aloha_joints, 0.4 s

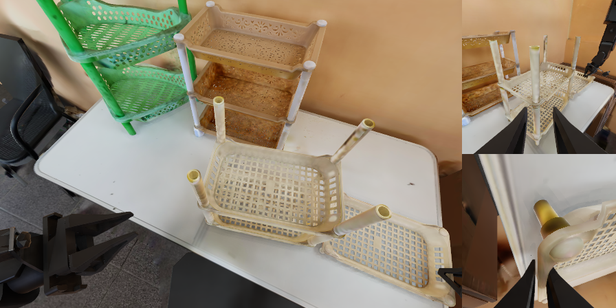R joints 2 87 82 -98 67 -3 19, 216 -478 26, 42 11 -90, 37 89 28, 11. L joints -41 -36 20 124 36 -58 2, 279 184 265, 43 -90 -4, -90 -43 0, 29. Torso joints 40. Base. Camera 219 26 586, 50 0 -87, 0 -100 0
[-0.707, -0.636, 0.348, 2.161, 0.636, -1.019, 0.035, 0.29, 0.041, 1.513, 1.428, -1.714, 1.173, -0.057, 0.337, 0.11, 0.040, 0.000, 0.000, 0.000]

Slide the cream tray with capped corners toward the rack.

[-0.707, -0.636, 0.348, 2.161, 0.636, -1.019, 0.035, 0.29, 0.060, 1.514, 1.446, -1.729, 1.180, -0.054, 0.372, 0.00, 0.040, 0.000, 0.000, 0.000]
